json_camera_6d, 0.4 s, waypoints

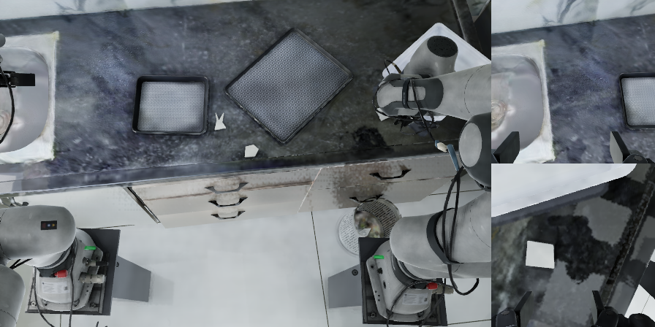R 440 -150 1350, -1 34 94, 44 85 -29, 60. L -535 -195 1030, 2 -18 98, 100 5 -1, 89. Camera 1326, 1 -32 -95
{"right": {"position": [0.440, -0.150, 1.350], "rotation": [0.897, -0.412, 0.161, 0.441, 0.847, -0.295], "gripper": 0.060}, "left": {"position": [-0.535, -0.195, 1.030], "rotation": [0.051, -0.982, -0.184, 0.999, 0.053, -0.008], "gripper": 0.089}}

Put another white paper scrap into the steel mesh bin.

{"right": {"position": [0.423, -0.173, 1.365], "rotation": [0.892, -0.425, 0.156, 0.452, 0.845, -0.284], "gripper": 0.060}, "left": {"position": [-0.534, -0.195, 1.030], "rotation": [0.051, -0.982, -0.184, 0.999, 0.053, -0.008], "gripper": 0.089}}
